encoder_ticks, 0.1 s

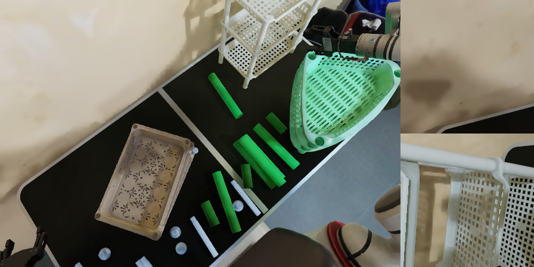R joints -2 72 -52 -51 -81 -73 198, 378 -579 251, 83 15 -55, -53 -15 -84, 56. L joints -9 -112 44 115 128 90 -149, 423 335 249, 79 -21 -58, -27 -96 -2, 63. Camera 190 5 908, 25 -21 -95, -64 -77 0
2021,2864,1459,1471,1129,1217,4302,56,1944,771,2553,3355,3506,3076,355,63

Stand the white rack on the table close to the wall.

2044,2881,1457,1513,1130,1233,4298,56,1944,771,2553,3355,3506,3076,355,63
